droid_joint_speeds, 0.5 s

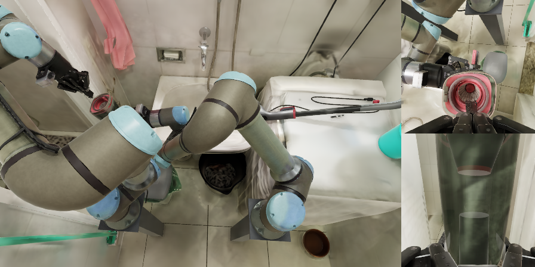R joints -26 -136 -106 44 115 173, 347 360 1031, 0 96 -28, 100 0 -1, 65. L joints -41 -76 -100 -111 76 44, 352 407 1227, -1 -36 -93, -13 93 -36, 1. Camera -136 -25 1857, 48 2 -88, 6 -100 1

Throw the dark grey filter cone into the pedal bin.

[0.00, 0.00, 0.00, 0.00, 0.00, 0.00, 0.71, -0.11, 0.11, -0.30, 0.31, 0.04, -0.14, 1.00]
